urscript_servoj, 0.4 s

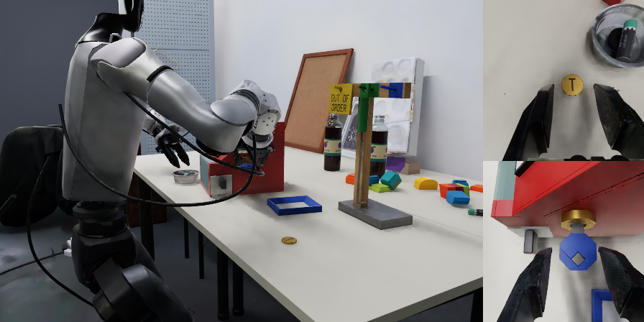R joints -49 -45 35 -17 23 55 51, 282 -31 84, 10 66 -75, 99 -17 -2, 45. L joints 3 72 -2 19 -31 -5 -67, 221 293 35, 35 -60 -72, -85 -52 2, 37. Camera -95 -803 259, 42 89 -19, 91 -42 -1
servoj([-0.8548, -0.7863, 0.6136, -0.2917, 0.4078, 0.9678, 0.8959]) # right
rq_move(115) # right
servoj([0.0564, 1.2589, -0.0344, 0.3343, -0.5338, -0.0852, -1.1763]) # left
rq_move(140) # left

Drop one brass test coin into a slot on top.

servoj([-0.8539, -0.7863, 0.6140, -0.2988, 0.4025, 0.9714, 0.8890]) # right
rq_move(254) # right
servoj([-0.0104, 1.1720, -0.1019, 0.3987, -0.4570, -0.1237, -1.1466]) # left
rq_move(137) # left
